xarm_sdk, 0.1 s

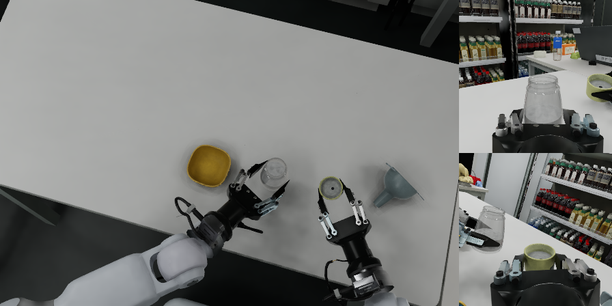R 507 -77 108, 82 53 -20, 57 -76 31, 48. L 512 41 85, 86 -45 -26, -46 -89 0, 62. Camera 151 36 1272, 30 9 -95, 29 -96 0
right.set_servo_cartesian([507.4, -77.4, 107.9, 123.2, -68.3, 91.5])
right.set_gripper_position(453)
left.set_servo_cartesian([511.9, 41.3, 85.2, -179.0, -74.7, -28.6])
left.set_gripper_position(585)

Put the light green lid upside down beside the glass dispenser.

right.set_servo_cartesian([508.1, -74.0, 72.1, 165.3, -74.6, 45.8])
right.set_gripper_position(34)
left.set_servo_cartesian([510.8, 40.8, 72.5, -181.1, -75.0, -18.7])
left.set_gripper_position(202)
